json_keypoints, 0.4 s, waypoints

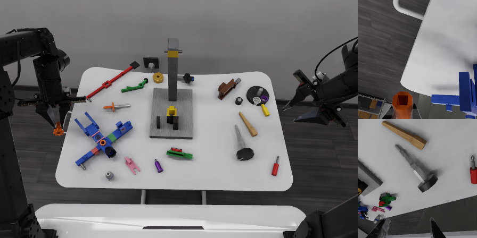R 306 -309 187, 1 44 -90, -66 -67 -34, 38. L 315 344 73, -54 4 -84, 23 -95 -20, 16. Camera 0 -1 700, 48 -2 -88, 1 -100 3
{"right": {"points": [304.3, -361.4, 294.8, 324.8, -289.2, 196.8, 286.9, -328.1, 177.2]}, "left": {"points": [379.3, 339.3, 174.3, 318.8, 327.4, 69.8, 310.5, 361.3, 76.9]}}

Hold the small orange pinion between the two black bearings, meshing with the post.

{"right": {"points": [304.4, -361.6, 294.7, 325.1, -289.0, 196.9, 286.6, -328.7, 177.0]}, "left": {"points": [362.9, 349.1, 168.2, 301.0, 331.4, 66.4, 290.4, 347.4, 72.0]}}
